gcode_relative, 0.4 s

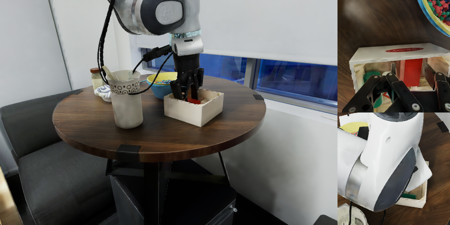R 605 -132 28, 14 0 -99, 99 4 14, 52. Camera 146 -492 256, 65 64 -41, 70 -72 -3

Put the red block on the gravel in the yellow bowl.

G91 G1 X-0.5 Y-0.1 Z0.8 A-0.1 B-0.1 C0.0 S7.8
